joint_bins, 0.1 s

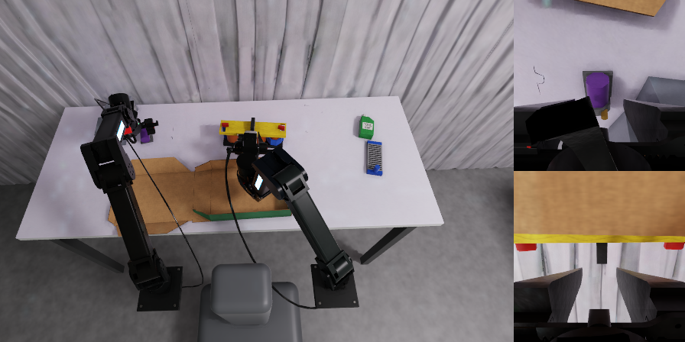R joints 35 145 67 75 41 3, 508 -21 120, 100 -8 -3, 8 100 1, 40. L joints 16 143 116 -38 -1 4, 557 415 76, 42 11 -90, -23 97 1, 61. Camera -159 -43 1004, 50 1 -87, -1 -100 -2

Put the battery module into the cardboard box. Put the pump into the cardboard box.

128 128 128 128 128 128 123 128 128 128 128 128 128 187
